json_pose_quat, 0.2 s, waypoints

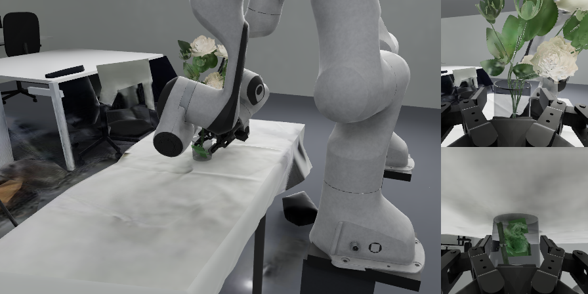R 512 -161 37, 37 79 -49, -91 42 0, 66. L 483 -36 239, 26 -96 8, -97 -26 0, 72. Camera -31 1012 526, 36 -87 -35, -92 -38 1
{"right": {"position": [0.512, -0.161, 0.037], "rotation": [0.428, -0.465, 0.726, 0.271], "gripper": 0.066}, "left": {"position": [0.483, -0.036, 0.239], "rotation": [0.448, 0.538, -0.412, 0.583], "gripper": 0.072}}

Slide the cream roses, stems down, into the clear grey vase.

{"right": {"position": [0.512, -0.161, 0.038], "rotation": [0.427, -0.465, 0.727, 0.271], "gripper": 0.026}, "left": {"position": [0.481, -0.029, 0.238], "rotation": [0.445, 0.540, -0.415, 0.581]}}
